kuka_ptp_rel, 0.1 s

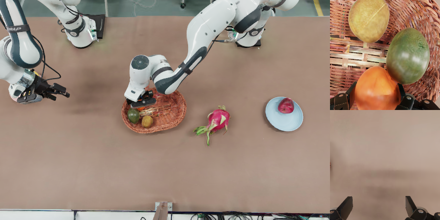R joints -13 0 7 -142 33 137 -32, 473 -506 149, 4 36 -93, 2 -93 -36, 85. L joints -44 59 -18 -67 21 134 -83, 465 -133 47, 10 -14 -98, 32 -93 17, 63. Camera 868 28 1050, -34 -2 -94, -1 100 -2

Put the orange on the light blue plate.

R: PTP_REL {A1 2.09, A2 1.37, A3 1.82, A4 1.48, A5 -3.02, A6 1.22, A7 4.60}
R: GRIP(84.7)
L: PTP_REL {A1 0.06, A2 -0.52, A3 -0.15, A4 -0.04, A5 -0.09, A6 -0.52, A7 -0.06}
L: GRIP(23.1)
